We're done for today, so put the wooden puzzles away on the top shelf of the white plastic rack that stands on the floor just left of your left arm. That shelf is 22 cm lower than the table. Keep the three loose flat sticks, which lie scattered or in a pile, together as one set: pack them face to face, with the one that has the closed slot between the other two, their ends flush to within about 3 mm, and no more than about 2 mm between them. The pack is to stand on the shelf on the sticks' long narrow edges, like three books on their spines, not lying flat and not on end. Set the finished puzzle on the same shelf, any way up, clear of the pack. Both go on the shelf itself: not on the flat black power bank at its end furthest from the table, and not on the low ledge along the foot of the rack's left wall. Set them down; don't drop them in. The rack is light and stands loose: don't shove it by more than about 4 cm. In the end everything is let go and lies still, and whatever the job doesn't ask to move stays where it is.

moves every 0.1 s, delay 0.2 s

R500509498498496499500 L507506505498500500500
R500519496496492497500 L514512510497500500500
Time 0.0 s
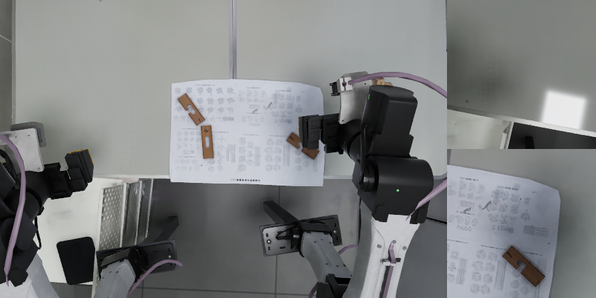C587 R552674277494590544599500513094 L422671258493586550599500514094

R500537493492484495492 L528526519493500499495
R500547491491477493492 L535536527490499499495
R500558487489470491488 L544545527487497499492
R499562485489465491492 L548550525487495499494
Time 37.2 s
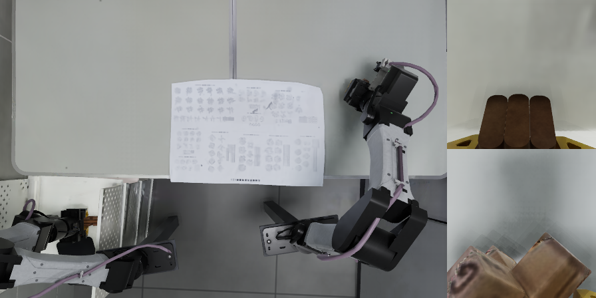C587 R589735300517589543593501462048 L389799208514599500498500600034

R426489487503482499490 L499499500500500500505
R428489488504483500490
R429489487504484500490
R429489488504485501490
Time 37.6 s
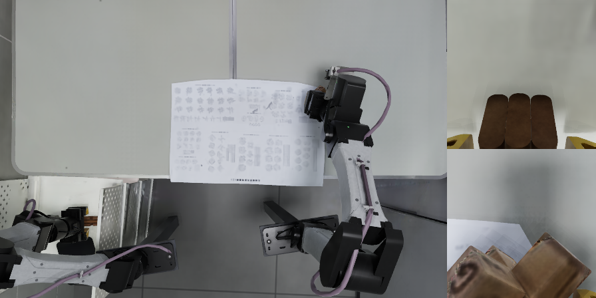C587 R562734296506589546599500487048 L389799208514599500498501600045

R428489487504486501490
R428489487503486501490
R429490486503486501490
R430489489503487502490 L498500501
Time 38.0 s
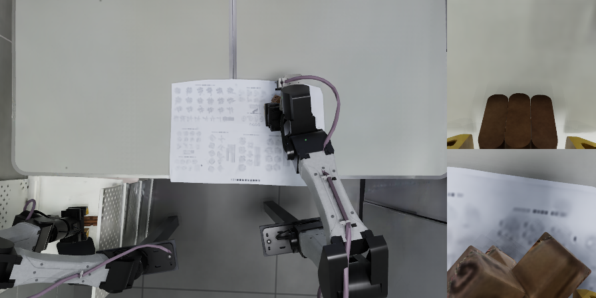C587 R535734291495588547599500511048 L389799208514599500498501600045

R428488492504487502490 L498500501
R426488495504487502490 L498500501
R424486496504486503490 L498500500
R423485497504486503490 L498500500
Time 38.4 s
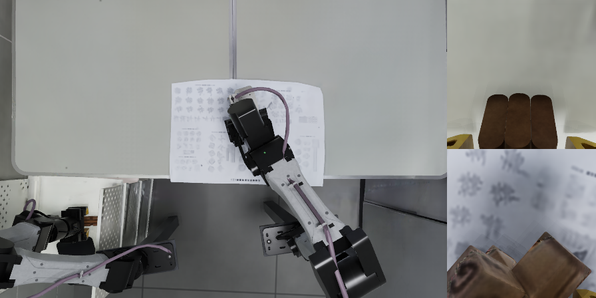C587 R513734284486589544595500530048 L389799208514599500498501600045

R422485497504486503490 L498500500
R421485496503486503490 L498500501
R421487494503485503490 L498500501
R420488494503484504490
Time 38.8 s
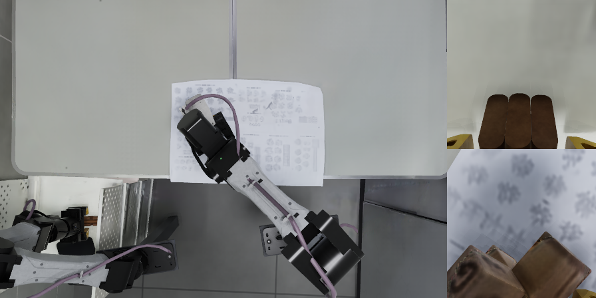C587 R484734279477589540585499552048 L389799208514599500498501600045

R427492494503485504490
R434495495502486504490
R450501497501489503490
R462504498501491503490
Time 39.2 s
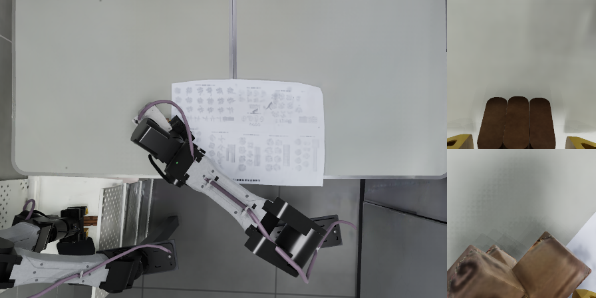C587 R459735275469588536575499566047 L389799208514599500498500600045

R476505500501494503490
R483503503502497504490
R486499504502498505490
R489500503501498504490
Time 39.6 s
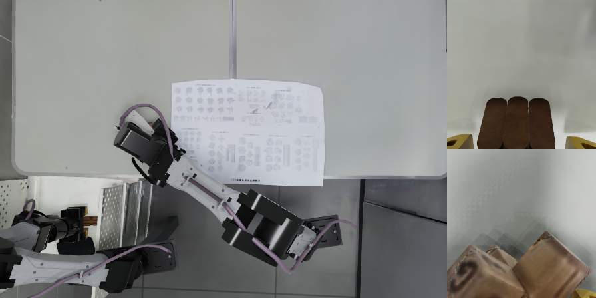C587 R451740273468589533569499572047 L388799208513599500498500600045

R493500501500498503490
R494500500
R495499500
R496500500
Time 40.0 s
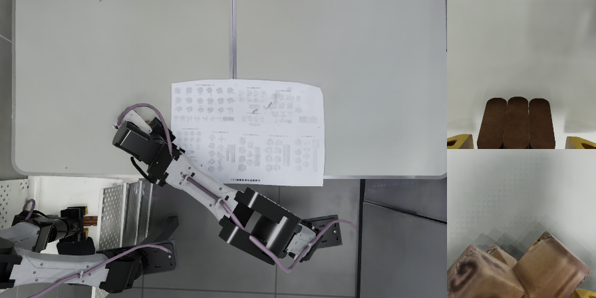C587 R449741274465587534569499572047 L388799208513599500498500600045

R496499500
R496500500
R497500500
R498500500
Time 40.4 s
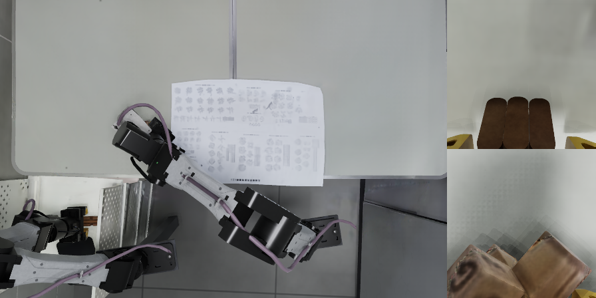C587 R448741274465587534569500573047 L388799208513599500498500600045

hold
hold
hold
R500499501500501500540 L500490500500500500514
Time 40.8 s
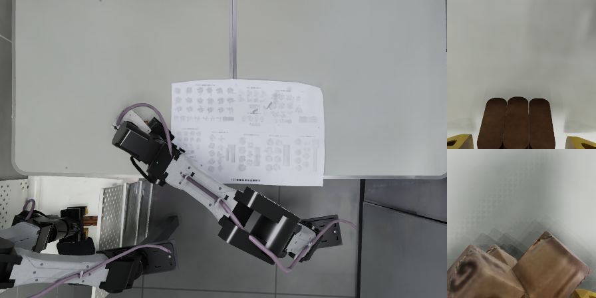C587 R448741274464587533568500573047 L388799208513599500498500600045

R500499501500501500540 L499479500500500500514
R500499501501501500534 L496457500500500501507
R499498501501501500509 L490439502501500504500
R499498501 L489425502501500505500
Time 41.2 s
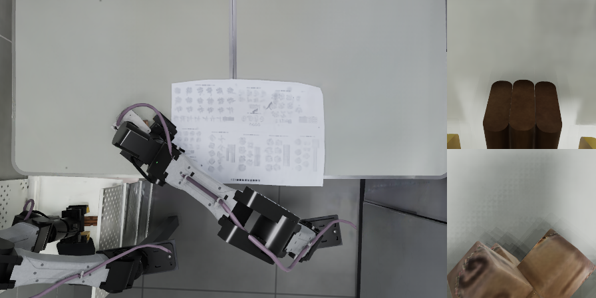C587 R448741274464587533568501573087 L390796207517599499498502600059

R499498501 L491421501501500505500
R503489497 L493420500501501504500
R507480494 L490420501501501505500
R521463491500502500500 L485422506505511510500
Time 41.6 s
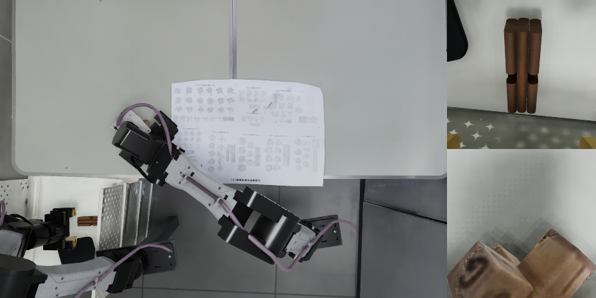C587 R448741274464587533568501573093 L390772208518598498498502600059

R532445490501504502500 L485423511510521514500
R550440502501509503500 L494428523512531516508
R563448514500514503500 L502433535514536516508
R576468526498517500500 L512450552514539515508
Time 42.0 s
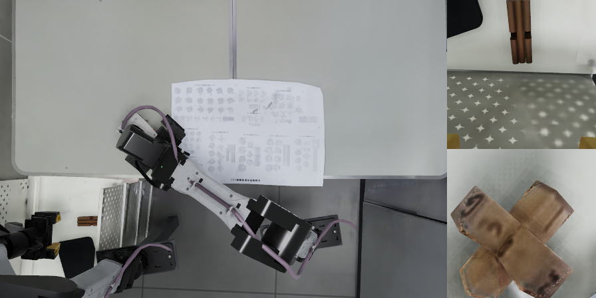C587 R455734270467589531569500573093 L388746209513599501508498600061

R580481528496518498500 L520464563515539514505
R578487527495516498500 L533477565514539512507
R576486526496515499500 L541482563514537512505
R575486526497513500500 L551486555514536511507
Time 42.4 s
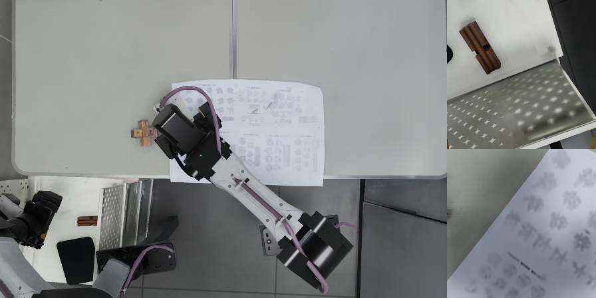C587 R476724279474590535580500560093 L392732222501599510543490590071

R574485525497512499500 L561491546513535509505
R566487521497510499500 L565493538512534509507
R555486519498508499500 L567493534512534510505
R538483517501505501500 L568493529511534510507
